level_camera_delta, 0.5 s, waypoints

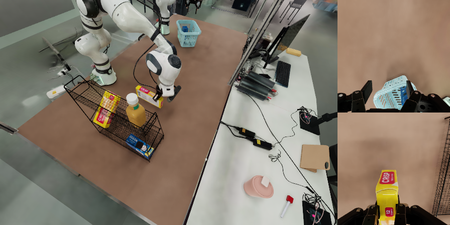R -30 703 599, -24 95 18, -50 4 -86, 27. L 231 455 1381, 3 100 2, -96 3 28, 69. Camera 871, 6 82 57, 100 -7 0

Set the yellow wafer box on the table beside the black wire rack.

R506595484498495502473 L500500499500500500499
